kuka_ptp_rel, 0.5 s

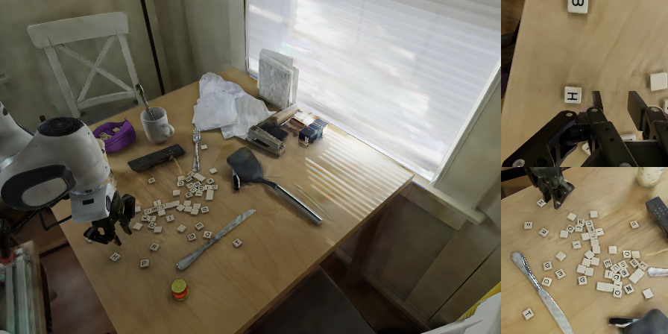R joints 52 17 -9 -162 32 179 71, 286 193 38, 2 -1 -100, 85 52 1, 32. Camera 352 -373 732, 33 63 -70, 88 -48 -1

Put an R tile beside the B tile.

PTP_REL {A1 -8.61, A2 2.05, A3 0.49, A4 3.47, A5 -1.78, A6 -1.24, A7 -8.83}
GRIP(32.2)
